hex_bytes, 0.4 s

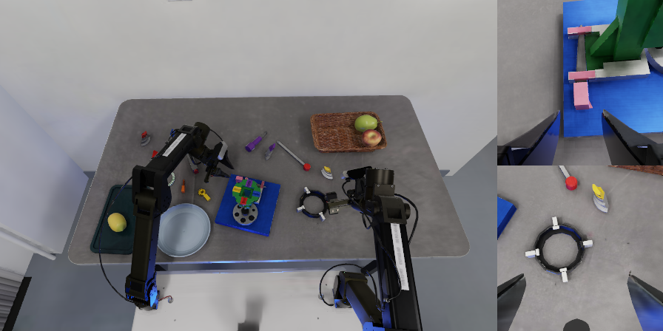R 268 769 371, -11 83 55, 98 0 19, 84. L -97 909 546, 66 74 -15, -28 6 -96, 34. Camera 986, -2 85 53, 100 3 0

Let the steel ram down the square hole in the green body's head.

8008008008008008000047747FD78C85059AA6788E
